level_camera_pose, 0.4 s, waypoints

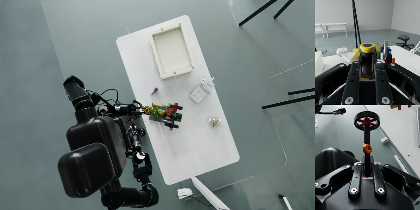R -184 1345 -94, -26 62 74, 91 42 -3, 15. L -72 1175 12, 100 4 -4, -4 1 -100, 21. Camera 1414, 0 100 4, 100 0 0
R454836226474562574591542497015 L482794253600504496496501400021

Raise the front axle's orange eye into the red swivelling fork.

R451837242462569561581557486000 L482794253600505497497501400000
